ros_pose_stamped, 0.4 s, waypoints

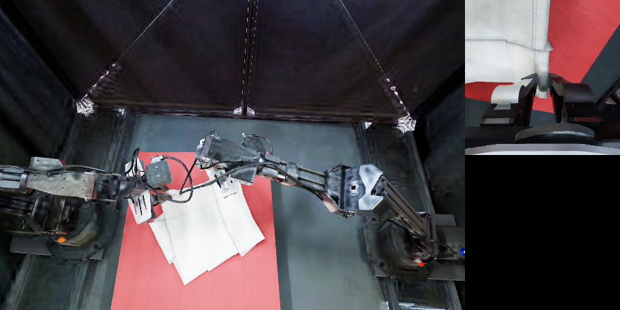R 124 54 166, 16 -10 -98, 90 42 10, 12. L 66 197 162, 24 -49 -84, 93 38 4, 11. Camera -154 21 848, 45 1 -89, 6 -100 1
right_pose: {position: {x: 0.1244, y: 0.0540, z: 0.1660}, orientation: {x: 0.538, y: 0.838, z: 0.003, w: 0.093}}
right_gripper: {position: 0.0117}
left_pose: {position: {x: 0.0656, y: 0.1968, z: 0.1617}, orientation: {x: 0.539, y: 0.792, z: -0.143, w: 0.247}}
left_gripper: {position: 0.0115}

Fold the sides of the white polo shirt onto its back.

right_pose: {position: {x: 0.0807, y: 0.0346, z: 0.2583}, orientation: {x: 0.449, y: 0.881, z: 0.083, w: 0.127}}
right_gripper: {position: 0.0000}
left_pose: {position: {x: 0.0455, y: 0.1926, z: 0.2565}, orientation: {x: 0.574, y: 0.763, z: -0.098, w: 0.281}}
left_gripper: {position: 0.0000}
